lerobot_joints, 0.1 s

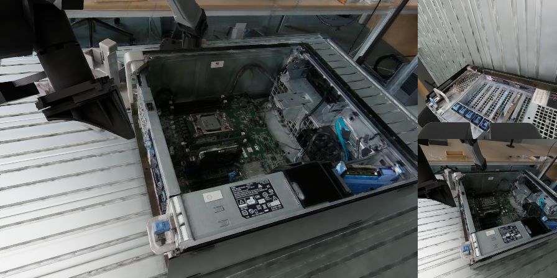R joints -11 132 127 -66 -36 60, 504 39 172, 37 53 -77, -78 -27 -56, 0. Camera 746 186 497, -65 -6 -76, -25 96 15
{"j1.pos": -10.5, "j2.pos": 132.1, "j3.pos": 127.1, "j4.pos": -65.6, "j5.pos": -35.9, "j6.pos": 59.9, "grip.pos": 0}

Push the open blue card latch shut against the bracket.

{"j1.pos": -9.5, "j2.pos": 129.4, "j3.pos": 121.4, "j4.pos": -61.1, "j5.pos": -37.2, "j6.pos": 61.9, "grip.pos": 0}
